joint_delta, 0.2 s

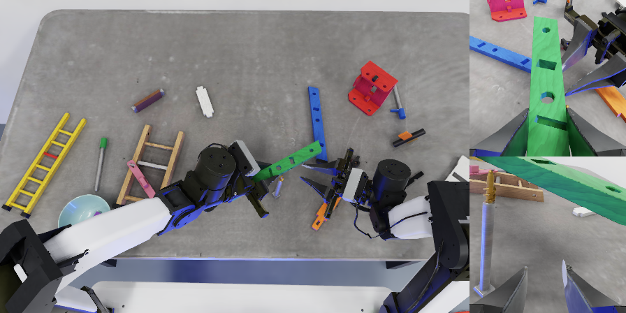R joints 1 106 24 60 -62 -33, 321 -144 73, 40 89 -21, 91 -37 19, 26. L joints -48 92 50 12 10 8, 292 -53 142, 44 -75 -50, -86 -50 -1, 26. Camera 13 15 839, 41 1 -91, 2 -100 0

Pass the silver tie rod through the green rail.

R500500500500500500501 L476491495501479487474
